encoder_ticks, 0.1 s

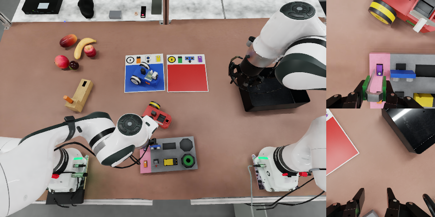R joints 75 -37 -35 -147 -23 115 89, 304 -295 294, 1 0 -100, -54 -84 0, 42. L joints -6 -23 -80 -152 -38 139 -57, 66 130 121, -2 3 -100, 6 -100 -3, 37. Camera -56 18 936, 36 1 -93, 0 -100 -2
2902,1622,1647,370,1792,3361,3064,42,1979,1781,1138,320,1617,3631,1398,37

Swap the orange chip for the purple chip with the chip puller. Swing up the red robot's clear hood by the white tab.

2902,1622,1647,370,1792,3361,3064,42,1990,1788,1127,320,1619,3638,1397,36
